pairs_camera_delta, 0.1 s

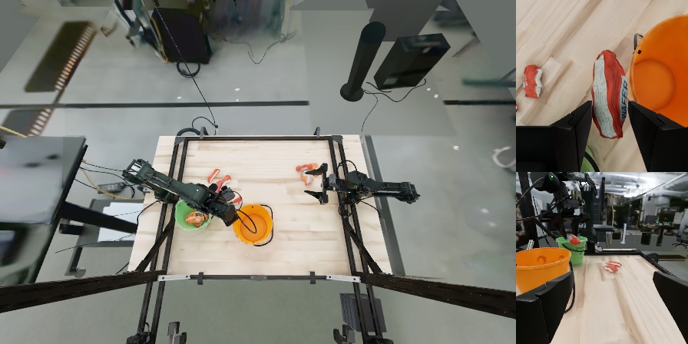R 217 46 899, -99 -9 5, 10 -93 35, 80. L -124 141 880, 35 15 92, 57 75 -34, 34. Camera 1044, -1 -39 -92

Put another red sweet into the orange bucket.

L: position x=+41 y=+45 z=-25 rotation rx=-3.2 ry=-2.9 rz=-1.5 grip=-34
